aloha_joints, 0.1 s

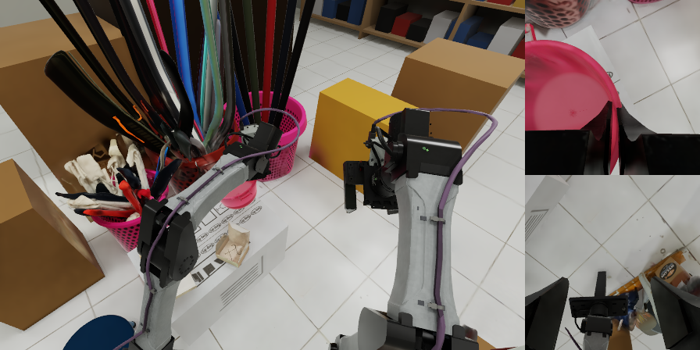R joints -11 85 111 -87 -4 -9, 271 -266 313, 48 -2 -88, -3 -100 1, 87. L joints -31 120 115 -45 -30 -35, 490 10 195, 74 15 -66, 25 -97 6, 4. Camera -96 -39 796, 69 3 -72, 3 -100 0
[-0.535, 2.094, 2.012, -0.783, -0.530, -0.613, 0.05, -0.197, 1.477, 1.929, -1.525, -0.078, -0.155, 1.00]

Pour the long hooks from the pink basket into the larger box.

[-0.579, 2.175, 1.808, -0.499, -0.642, -0.435, 0.00, -0.197, 1.477, 1.929, -1.525, -0.078, -0.155, 1.00]
